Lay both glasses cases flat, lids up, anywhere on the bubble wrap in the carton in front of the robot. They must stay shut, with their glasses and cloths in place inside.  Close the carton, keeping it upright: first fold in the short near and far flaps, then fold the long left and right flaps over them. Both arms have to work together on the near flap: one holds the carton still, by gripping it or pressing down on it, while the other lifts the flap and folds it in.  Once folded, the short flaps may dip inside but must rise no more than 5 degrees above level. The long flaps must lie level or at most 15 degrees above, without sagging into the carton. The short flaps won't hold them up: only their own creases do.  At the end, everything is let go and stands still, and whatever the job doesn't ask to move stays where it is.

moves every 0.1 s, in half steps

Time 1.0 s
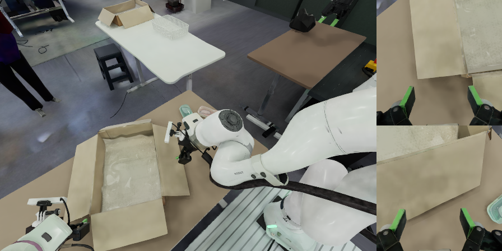C553 R486671346454586524517482597082e601559286 L402664274483587547598512512083e448558147

R502498522495510497500 L500484500502508498500
R505498544491518496500 L502468500505518495500
R504496558491522494500 L503468495507522493500
R502498553491522494500 L505480493507522493500
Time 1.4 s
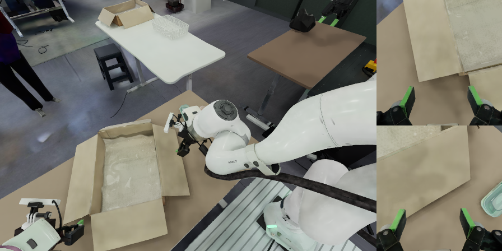C553 R487670355460588524530487595082e598559288 L402659274492585551600509501083e443559142

R504496558488524492500 L505492493507526493487
R506494568486528491500 L506490491508530490487
R502496553490520492500 L504492491506522491489
R502496551491520494500 L504494491509524492489
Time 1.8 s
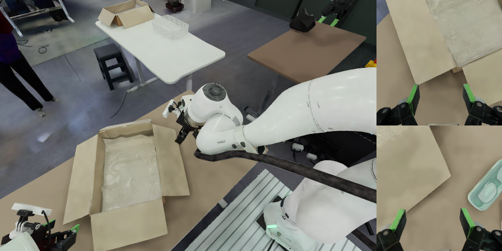C553 R488670367469592523545493589082e592559292 L403658272506583556598505483069e435560135

R505496556488526492500 L506498491509530492491
R505494556490520492500 L504498491508522490492
R501496555491520494500 L502494491507522493490
R505498554489526494500 L509496492509528494490
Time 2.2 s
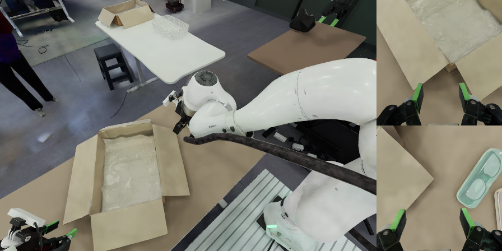C553 R489669378477595520560498580082e588560297 L404657270520579558594502465054e427563131

R507496554491520494500 L505498493507524493492
R501494557490520492500 L500498490507522493491
R503496555488526492500 L506498491507528493490
R505494554490520492500 L505498493506522491491
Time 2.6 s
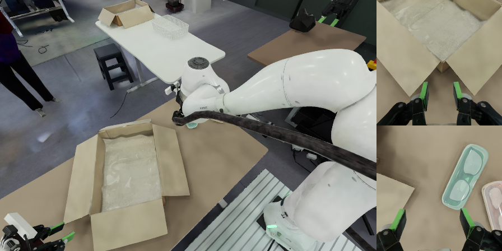C553 R491669390485598515572500569082e582563304 L405657268534575556586499449040e419566128

R503494556491520494500 L502498489508522490490
R503496555488526492500 L508498490509528492490
R504494552491520494500 L502498491507524493492
R503496555489520494500 L498496492507524493490
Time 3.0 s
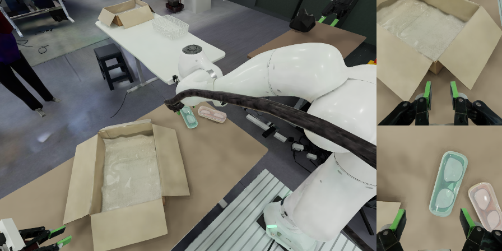C553 R492668401492599510583501556082e576567312 L406657265548570553575498434030e413569126

R502496549489524494500 L506498491507526494490
R504494552490520492500 L502498491507522493490
R501496545493516493500 L498498492507516494487
R500496531493514495500 L503500493505516495490
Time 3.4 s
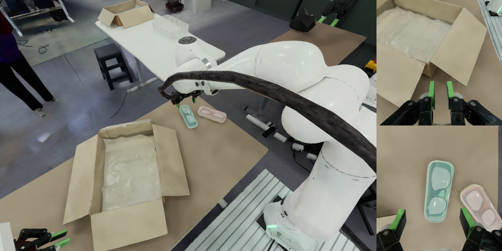C553 R493668410498600504590500544082e571571319 L407657264558566548565498424014e408572127

R502494528493512497500 L503498495503514495492
R501496524494510499500 L500498498504512497500
R500498520496508499500 L500498498504508497500
R501496516498506498500 L501500496502506498500
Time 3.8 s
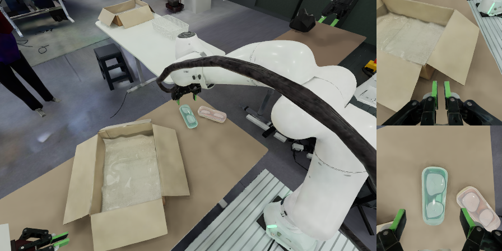C553 R493667414499600501593500538082e568574323 L407657263563563545559499419010e405573128

R501496514498506498500 L501500496502506498500
R500498510
R499498506 L501500494505518495490
L503498487509530492490
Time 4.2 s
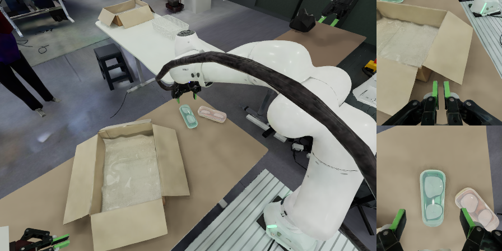C553 R493667416500600500593500536082e567575325 L408657261569561540551500414004e403574129

L498498490507522493492
L496498499502508498500
hold
hold
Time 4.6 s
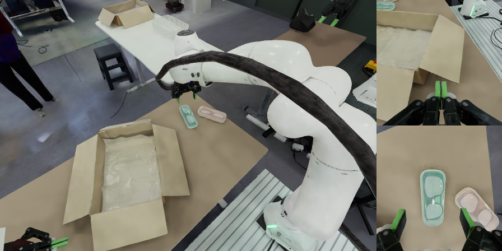C553 R493667416500600500593500536082e567576325 L408657261573558536545500411000e399576130

hold
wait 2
R500530500
R500560498500498498500
R500572500
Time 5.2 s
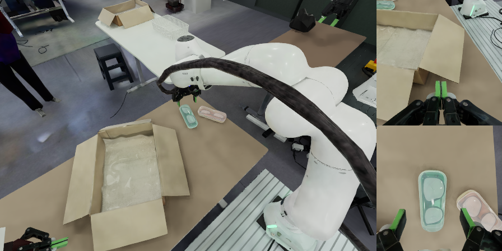C553 R494675416501600499593500536082e566577326 L408657261573559536545500411000e399576130

R498568502
R500562502
R500570502
R496554503
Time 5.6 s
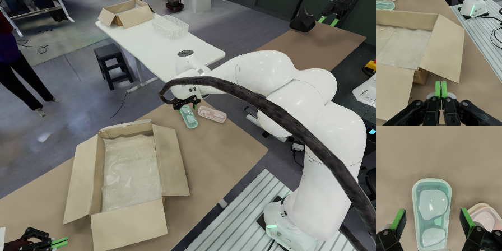C553 R494688416501600499593499536082e563580328 L408657261573559536545500410000e399576130

R496530501
R498506500500498502460
R500504500500498502460
R500502500500500502460
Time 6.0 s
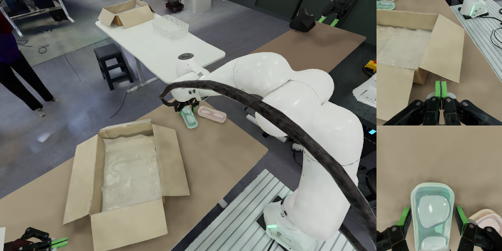C553 R494691416500600500593500537066e563581329 L408657261573559536545500410000e399576130

R500500500500500500460
R500500498500500500460
R500502498500500500460
R498502500500500500460
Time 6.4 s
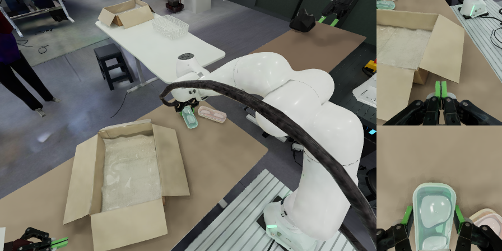C553 R494691416500600499593500537062e563580329 L408657261573559536545500410000e399576130

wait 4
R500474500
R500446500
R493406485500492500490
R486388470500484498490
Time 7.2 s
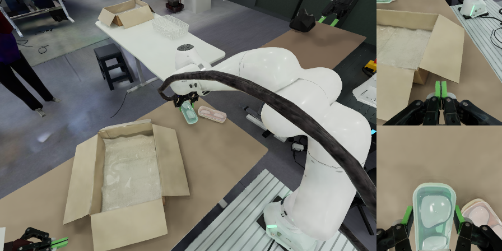C553 R492678415500600500591500541062e565577326 L408657261573559536545500410000e399576130

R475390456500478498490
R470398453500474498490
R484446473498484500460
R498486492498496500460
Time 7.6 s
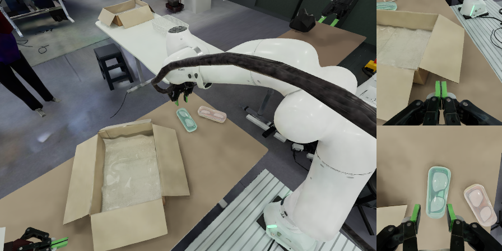C553 R487661407500600500585500553038e568573321 L408657261573559536545500410000e399576130

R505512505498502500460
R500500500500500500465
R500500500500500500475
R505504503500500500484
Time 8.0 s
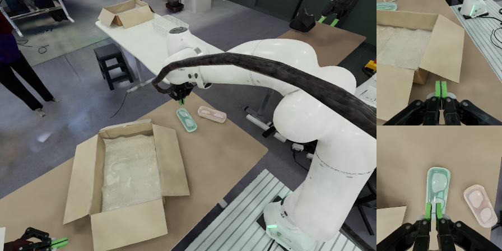C553 R488662408500600500585500552003e567573321 L408657261573559536545500410000e399576130

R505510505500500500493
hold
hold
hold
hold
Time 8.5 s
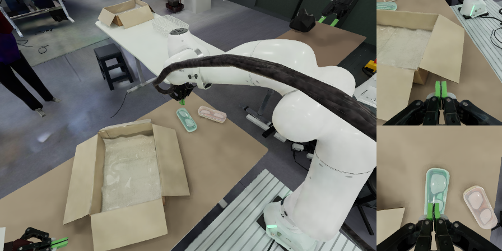C553 R488662408500600500585500552000e567573321 L408657261573559536545500410000e399576130

R509510494500502500540
R514520487500504500540
R515526485500506500540
R513526485500506500540
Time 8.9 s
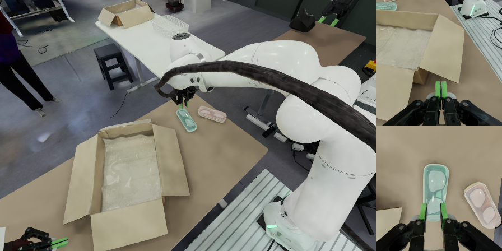C553 R490666406500600500587500550025e569572320 L408657261573559536545500410000e399576130

R514524487500504500540
R513524485500504500540
R513524485500506500540
R513524485500506500535
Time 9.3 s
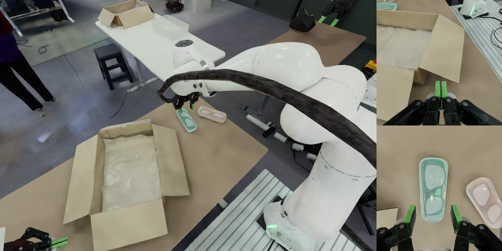C553 R493671403501600499588500547060e570571319 L408657261573559536545500410000e399576130

R509532492500502500526
R502540498500500502518
R496556501500500502509
R498570500
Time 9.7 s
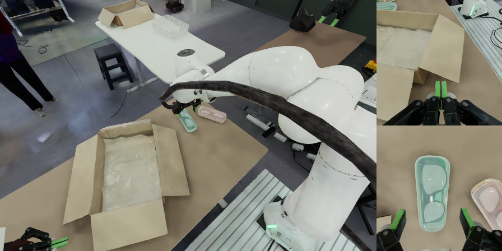C553 R494681402500600499589500546082e569572320 L408657261573559536545500410000e399576130

R500574502
R498550502
R498528502
R498506500500500500460
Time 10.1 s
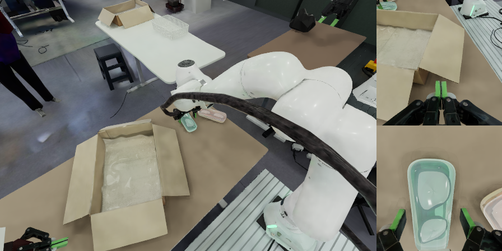C553 R494690402500600499589500546081e566574322 L408657261573559536545500410000e399576130

R498504500500500500460
R498502500500500500460
R498502500500500500460
R498502500500500500460
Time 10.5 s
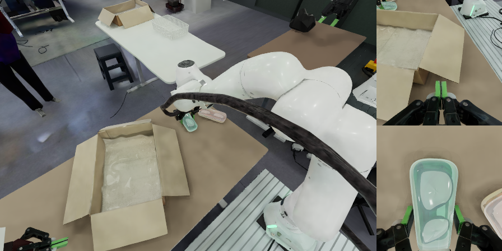C553 R494690402500600499589500546062e566574322 L408657261573559536545500410000e399576130

R500502500500500500460
R500502500500500500460
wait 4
R498474500
R498446500
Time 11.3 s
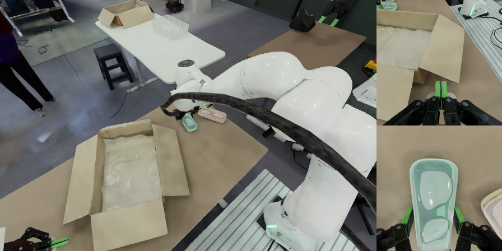C553 R494688402500600500589500546062e567574321 L408657261573559536545500410000e399576130

R489404488500492500490
R485386475500484498490
R472388461500478498490
R467396458500474498490
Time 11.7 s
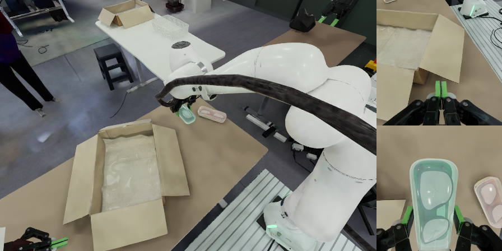C553 R489667397500600500582500558062e571570316 L408657261573559536545500410000e399576130

R483440475500484500490
R501478494
R509506506
hold
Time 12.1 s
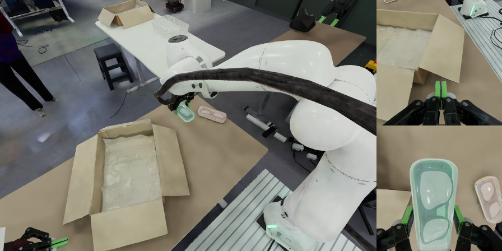C553 R488663395500600499579500561062e571569314 L408657261573559536545500410000e399576130

R498492498
R502492500
R504496499
hold
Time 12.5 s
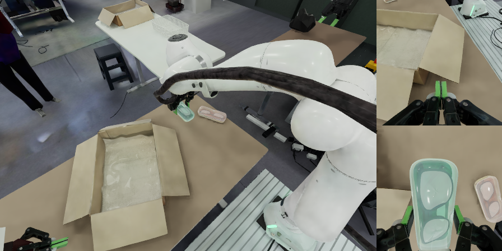C553 R487662395500600499579500561062e572568314 L408657261573559536545500410000e399576130

hold
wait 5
R483500475500490500490
R465500450500480500490
R459498437500478500490
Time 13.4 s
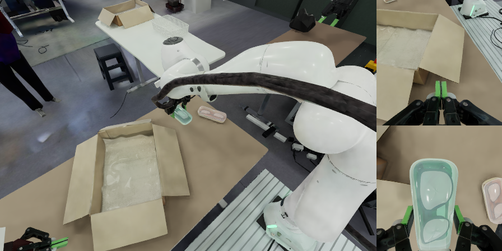C553 R483661388500600499573500568062e571568312 L408657261573559536545500410000e399576130

R464498444500480500490
R467500449500478500490
R462500444500478500490
R459498441500478500490
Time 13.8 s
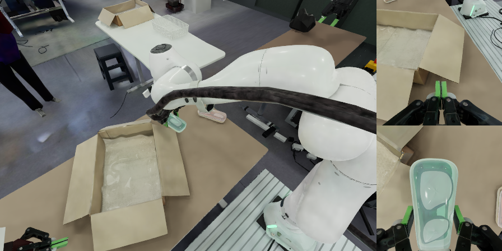C553 R475661376501600499561500579062e570567309 L408657261573559536545500410000e399576130

R462498444500478500490
R465500446500478500490
R462500444500478500490
R462498442500478500490
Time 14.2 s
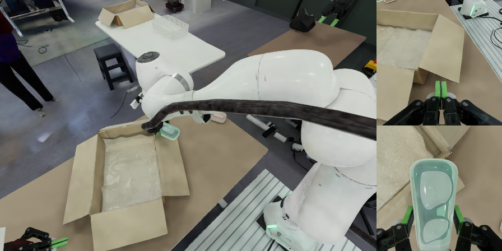C553 R467661363501600500547500588062e569567307 L408657261573559536545500410000e399576130

R462498444500478500490
R461500447500478500490
R461500447500476500490
R460500445500478500490
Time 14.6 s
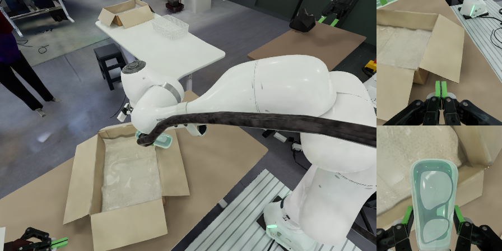C553 R459661351500600500531500595062e566568305 L408657261573559536545500410000e399576130

R460498443498478500490
R460498445498478500490
R461500447500478500490
R460500445500478500490
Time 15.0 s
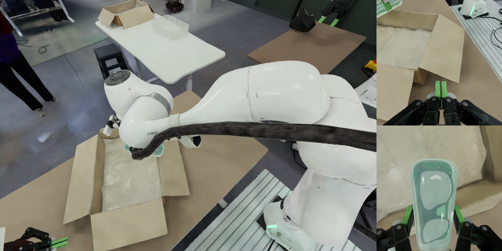C553 R451660339500600500515500599062e563569304 L408657261573559536545500410000e399576130

R460498443500478498490
R460498445500478498490
R459506447500478500490
R460514445500478500490
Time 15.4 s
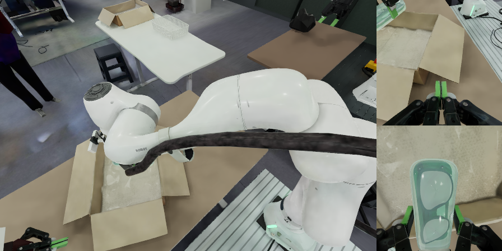C553 R443661326500600500498500600062e558572303 L408657261573559536545500410000e399576130

R461518447500478500490
R467536460500484500490
R476556472500488500490
R482564481500490500490
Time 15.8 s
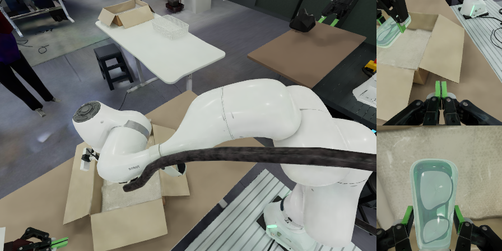C553 R437669318501600500487500599062e553575303 L408657261573559536545500410000e399576130

R487566486500494500490
R495564495
R498570502
R498558500
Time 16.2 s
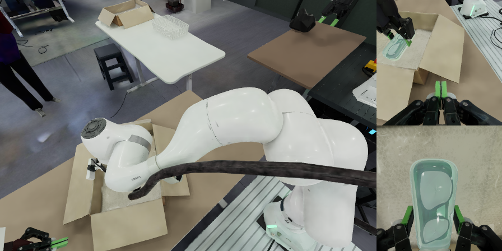C553 R437683317501600500485501599062e549578304 L408657261573559536545500410000e399576130

R498540498
R498520500
R498514502
R496508501500500502521
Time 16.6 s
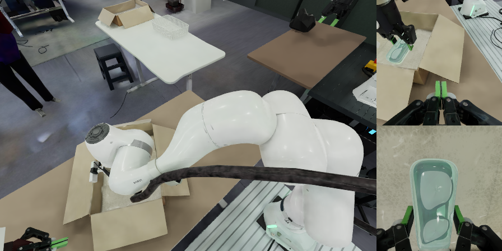C553 R437688317501600500485500599062e548580304 L408657261573559536545500410000e399576130

R498504500500500502521
R500502500500500500521
R500500500500500500514
R500502500500500500506
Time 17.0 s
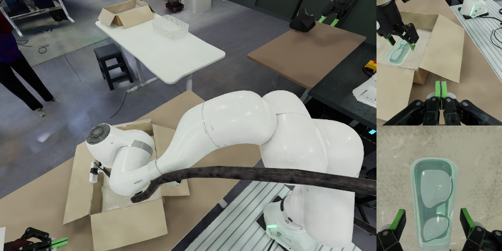C553 R436688317500600500485500599083e548579304 L408657261573559536545500410000e399576130

hold
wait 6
R500470500
R500438502
R514400507
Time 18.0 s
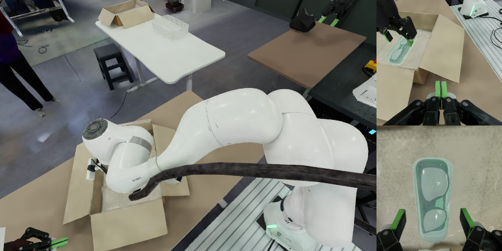C553 R436679317500600500485500599082e550577303 L408657261573559536545500410000e399576130

R527390513
R542394524
R546398527
R530442516
